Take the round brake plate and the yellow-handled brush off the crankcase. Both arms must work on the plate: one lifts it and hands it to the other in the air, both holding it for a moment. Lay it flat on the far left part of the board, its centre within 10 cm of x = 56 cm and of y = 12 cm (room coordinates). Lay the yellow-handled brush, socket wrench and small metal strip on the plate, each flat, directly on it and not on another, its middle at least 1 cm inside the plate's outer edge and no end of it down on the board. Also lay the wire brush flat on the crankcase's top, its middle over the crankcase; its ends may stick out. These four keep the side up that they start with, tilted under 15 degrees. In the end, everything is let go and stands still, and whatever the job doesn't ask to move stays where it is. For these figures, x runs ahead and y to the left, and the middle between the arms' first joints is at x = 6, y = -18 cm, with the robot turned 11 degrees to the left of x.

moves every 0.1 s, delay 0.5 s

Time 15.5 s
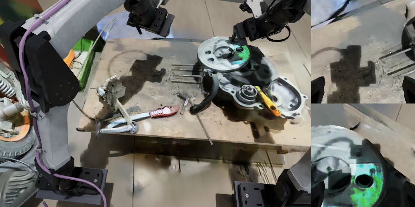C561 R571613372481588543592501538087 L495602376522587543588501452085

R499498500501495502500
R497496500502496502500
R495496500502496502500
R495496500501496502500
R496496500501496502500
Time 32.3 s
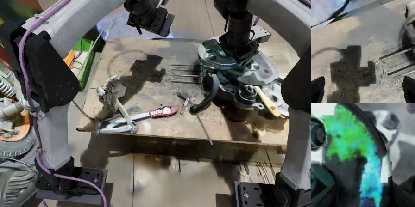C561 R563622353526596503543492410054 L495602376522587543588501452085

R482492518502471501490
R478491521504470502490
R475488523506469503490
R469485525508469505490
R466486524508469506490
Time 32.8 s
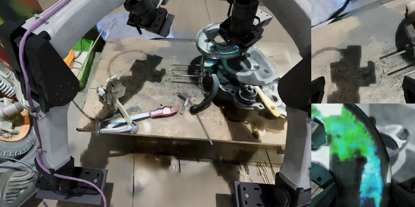C561 R561612359522597513559497420054 L495602376522587543588501452085

R460488521508470506490
R456489519507469506490
R452490517508469506490
R450489516507469507490
R451490513508470507490 L497500492
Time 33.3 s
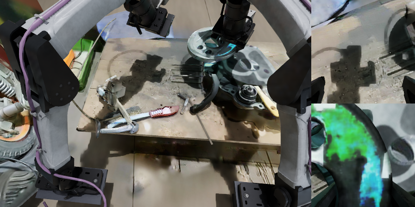C561 R555614363518597515585493448054 L495602376522587543588501452085

R451490514510470508490 L494500484
R451495507507470507490 L491499476
R450498505505470507490 L490491474
R449496504506471509490 L491484477504499497500
R451500504507474509490 L492485481504499497500
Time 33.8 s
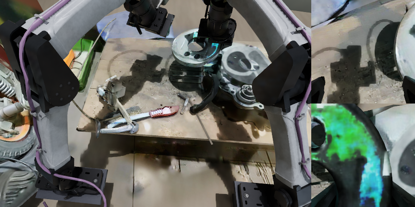C561 R541617366510598519598494481054 L495602376522587543588501452085

R457501503506478509490 L493490485503499498500
R469493505507485509490 L494498486503499498500
R477480509509491511490 L495504486
R482476512509495511490 L496505487
R485473510508497510490 L499501494503498499500
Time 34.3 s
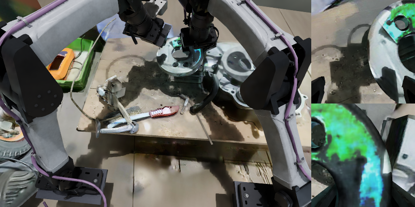C561 R527623364504598519599493515054 L492604366522589541587501451085

R486471510508498510490 L501500500503498498500
R486471510508498511490 L501501502503498498500
R487472509508498510490 L500504502
R487473508507498510490 L500506501
R487474508507498510490 L500504501
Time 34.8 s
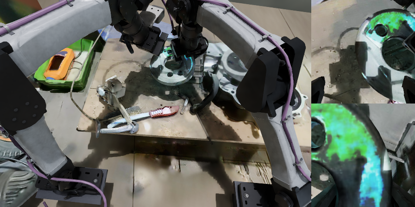C561 R523629363502599517596493526054 L490607360522589541587501450085

R487473508507498510490 L500502500
R487473508507498510490
R487473508507498510490
R487473508507499510490 L498501499
R487474508507499510490 L497501498
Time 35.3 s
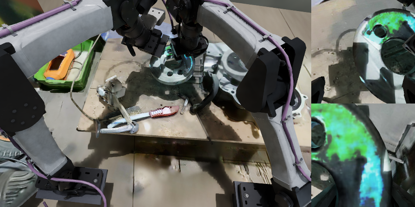C561 R523628364502598518596494526054 L491608361523588542587500451085

R488474508507499510490 L498500498
R489475508508499509490 L498498499
R489474508508499509490 L498498499
R489475507507499508490 L498498499
R491474506507499508490 L498498499
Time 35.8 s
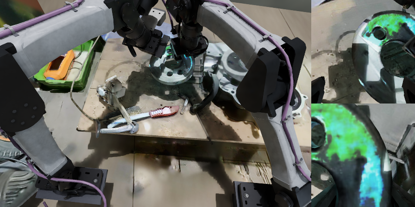C561 R522628364501598517596494527054 L491609361523587543587500451085

R491474506506499508490 L498498499
R492474506506499508490 L498498499
R491474506506499508490 L498497499
R491474505506499507490 L499497499
R490474505507499507490 L499497499
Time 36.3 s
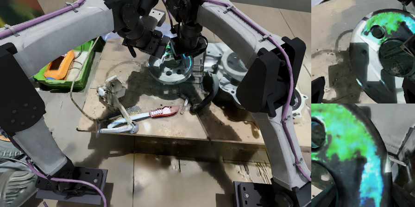C561 R522628364500598518596495527054 L491609361523587543587501451085

R491475505506499507490 L499497499
R492476505506499507490 L499497499
R492476506506499507490 L499497499
R492476505506499507490 L499497499
R492476505506499507490 L499497499
R492476505506499507490 L499497500
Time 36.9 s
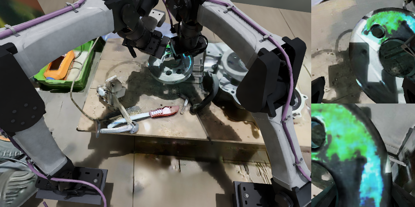C561 R521627364499598519596496527054 L491610361523588543588501452085

R492476505506499507490
R492476505506499507490
R492476506506499507490
R493478505506499506490
R495483505505500505490
R496489504504500503490
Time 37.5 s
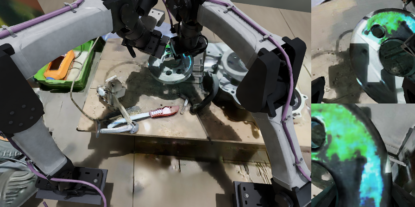C561 R521627364499598518596496527054 L491609361523587543588501452085

R497493503503500502490
R498496503
R498496503
R498496503 L502510504498500498500
R498496502 L504520508496500496500
